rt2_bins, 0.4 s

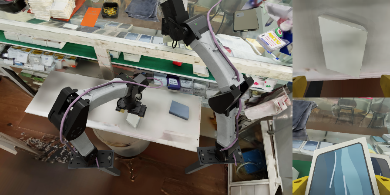R 471 -101 392, 85 -15 -50, -14 -99 6, 67. L 205 114 88, -6 1 -100, -30 -95 1, 86. Camera -141 41 849, 50 0 -87, -3 -100 -1

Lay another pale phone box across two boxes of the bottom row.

0 132 124 129 129 127 125 121 127 128 123 129 129 129 22
